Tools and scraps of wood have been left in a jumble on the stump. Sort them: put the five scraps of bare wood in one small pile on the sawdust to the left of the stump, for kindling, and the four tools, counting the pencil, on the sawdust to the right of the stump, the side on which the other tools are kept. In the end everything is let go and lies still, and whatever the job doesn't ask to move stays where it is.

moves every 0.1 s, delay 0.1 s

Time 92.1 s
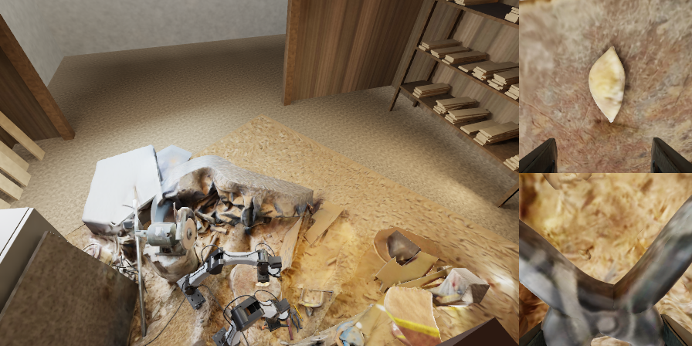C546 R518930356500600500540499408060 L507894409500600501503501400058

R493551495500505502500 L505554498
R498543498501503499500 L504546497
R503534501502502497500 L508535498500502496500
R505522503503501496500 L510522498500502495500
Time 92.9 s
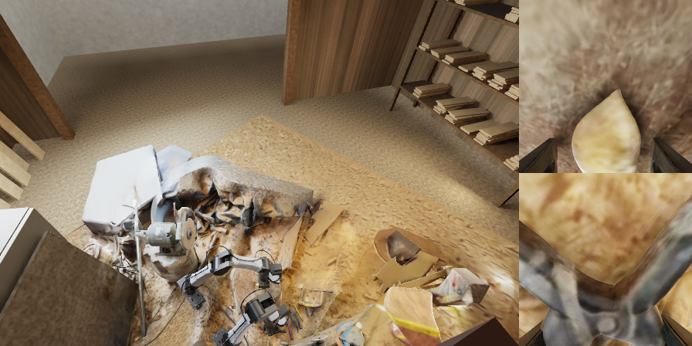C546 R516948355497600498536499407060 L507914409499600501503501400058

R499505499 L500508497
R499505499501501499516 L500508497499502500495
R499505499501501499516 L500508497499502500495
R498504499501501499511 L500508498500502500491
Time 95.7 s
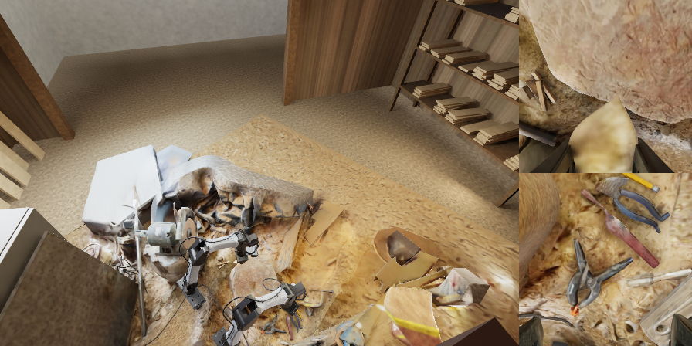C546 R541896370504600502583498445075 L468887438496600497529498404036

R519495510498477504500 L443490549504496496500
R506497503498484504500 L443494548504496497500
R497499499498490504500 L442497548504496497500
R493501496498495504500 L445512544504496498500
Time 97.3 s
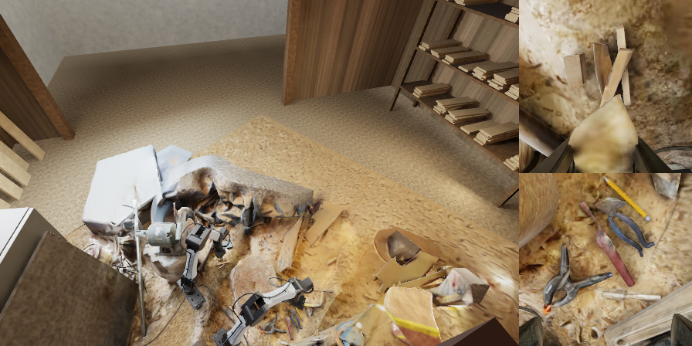C546 R547894373502600501592499462075 L432934465499600499553499415036

R496501499 L501499505
R497501498 L500499503
R497501498
R498500499
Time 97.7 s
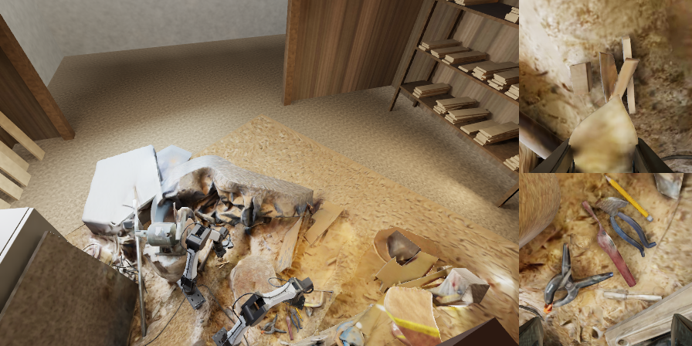C546 R546894373501600501593500462075 L432934467500600501553501415036

hold
hold
L499498501
L500498502
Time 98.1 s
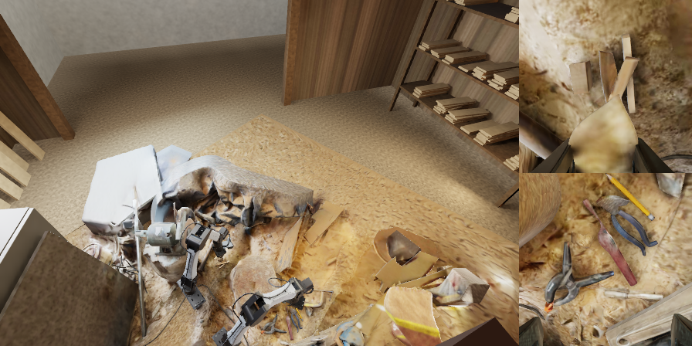C546 R546895372500600501593500462075 L432934466500600500554500416036

L501498501
L501498501
L501498501
L502513503
L504528504500500501500
L504543504
L503550503
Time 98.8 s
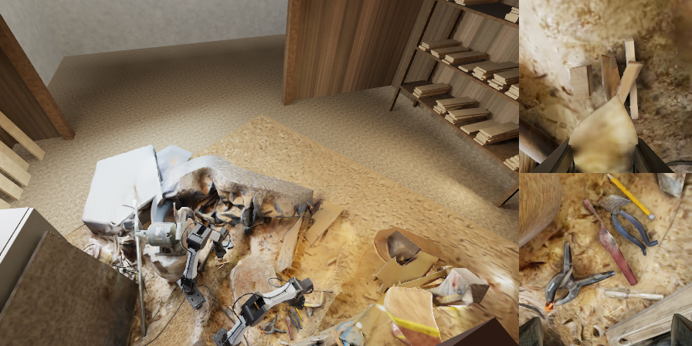C546 R546895372500600501593500462075 L432939466499600500554500416036

L505541509
L507532514505500498500
L508521516505500498500
L507515513505500498500
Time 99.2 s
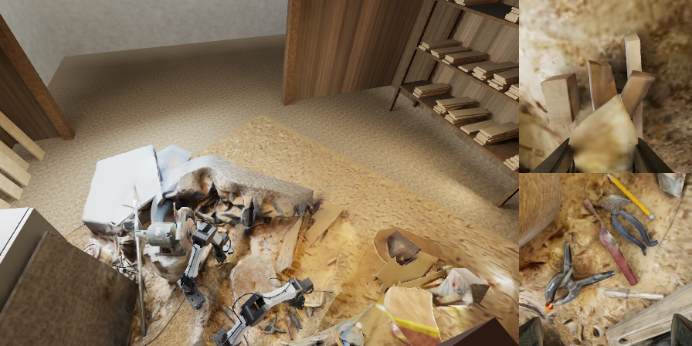C546 R546895372500600501593500462075 L431953465498600498554499416036

L505508510503500499500
L504504507
L503503505501501500514
L502503504501501500514
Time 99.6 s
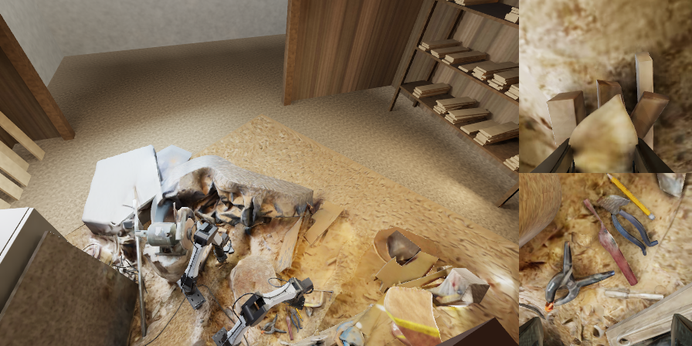C546 R546895372500600501593500462075 L432955467500600500555500416040

L502503503501500500510
L502503503
L501503502
L501503501
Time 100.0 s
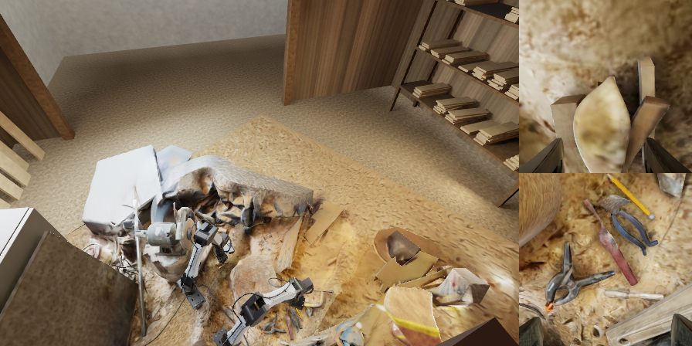C546 R546895372500600501593500462075 L432955468500600501555501416049

L501490501
L501478501
L501455501
L501435502
L501420502
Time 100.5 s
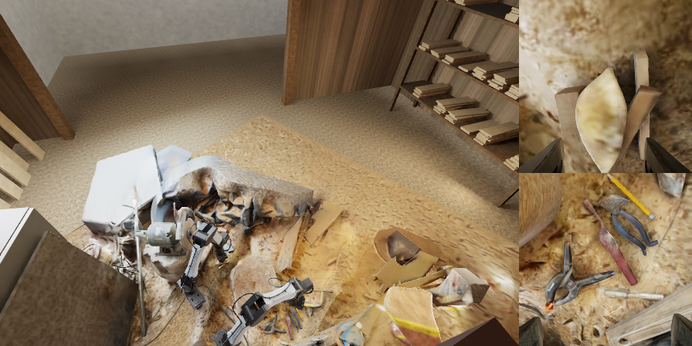C546 R546895372500600501593500462075 L433945469500600502555501416049

L499417497
L497419491496501503511
L497420490495501503511
L496427487495501503506
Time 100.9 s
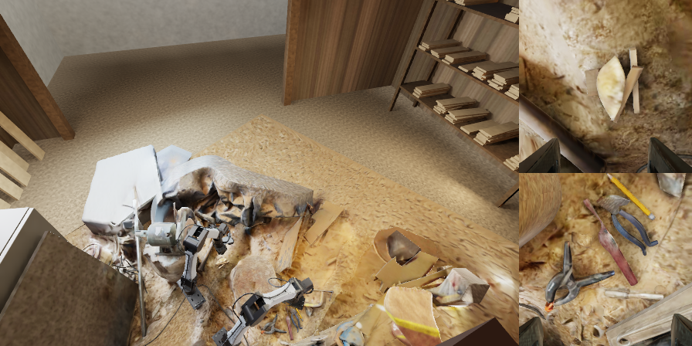C546 R546895372500600501593500462075 L434920471502600505555503416059

L496433483495501503500
L496447478495500503500
L498456476496500502500
L499472481497500502500
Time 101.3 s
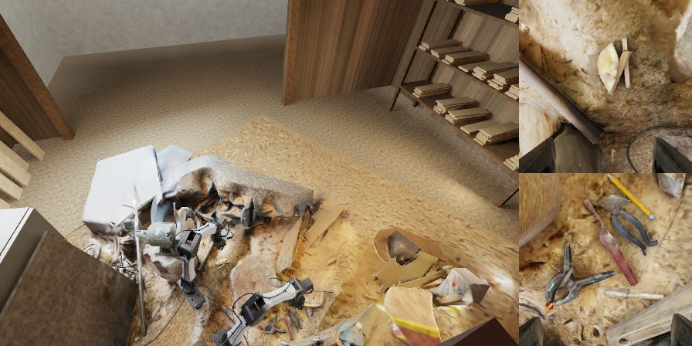C546 R546895372500600501593500462075 L433904468501600503555502416059

L499482488
L500489495
L501490499
L502490501
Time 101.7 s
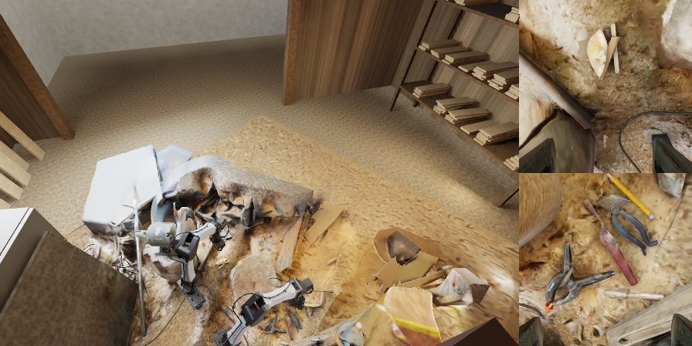C546 R546895372500600501593500462075 L432901464499600500555500416059

L503490502
L503490502
L503490502
L503490502
L503490502
L503490502
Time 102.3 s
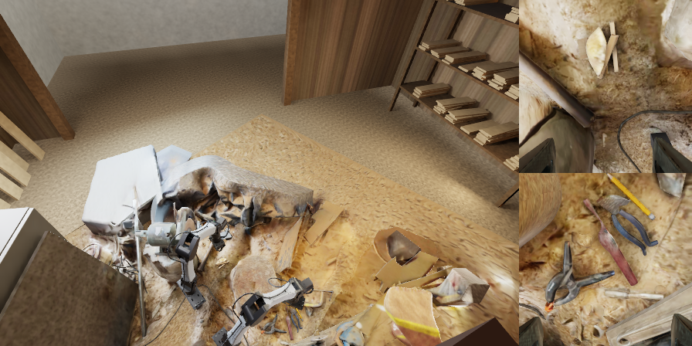C546 R546895372500600501593500462075 L432901464499600499555500416059

L503491503
L502493502
L501496501
hold
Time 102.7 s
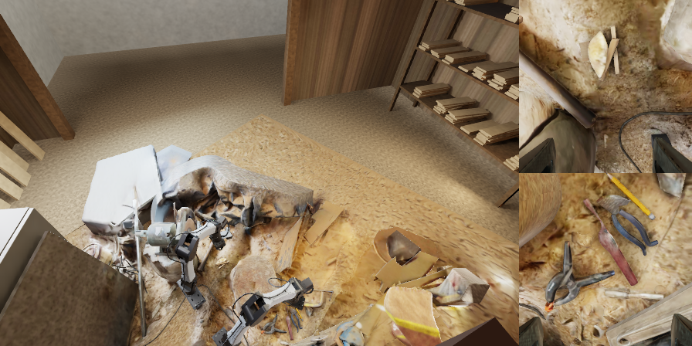C546 R546895372500600501593500462075 L433899464500600501555501416059

hold
hold
hold
hold
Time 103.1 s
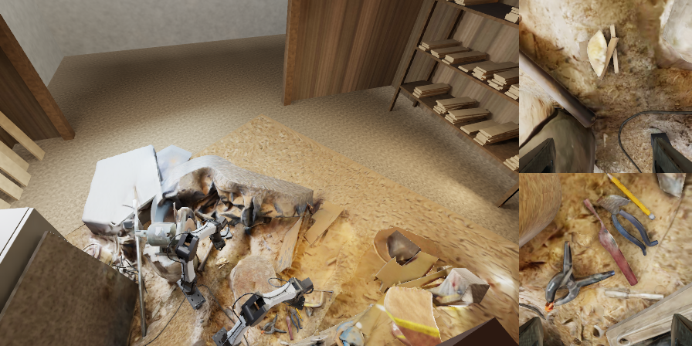C546 R546895372500600501593500462075 L433899464500600500555501416059

hold
hold
hold
hold
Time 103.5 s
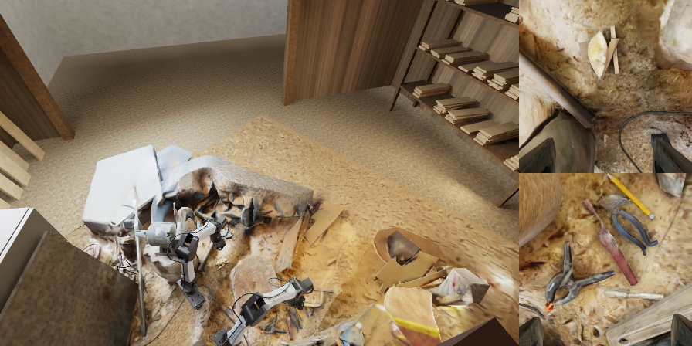C546 R546895372500600501593500462075 L433899464500600501555501416059

hold
hold
hold
hold
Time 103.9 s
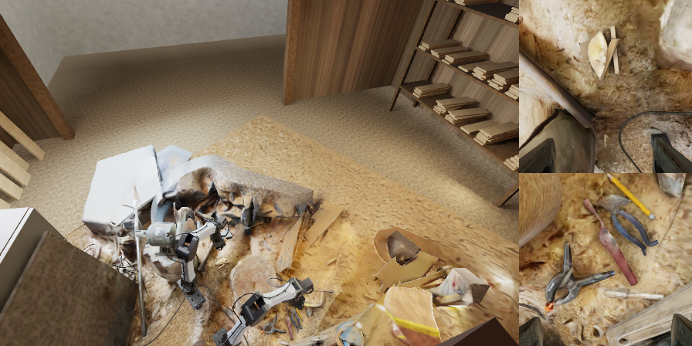C546 R546895372500600501593500462075 L433898464500600501555501416059

done
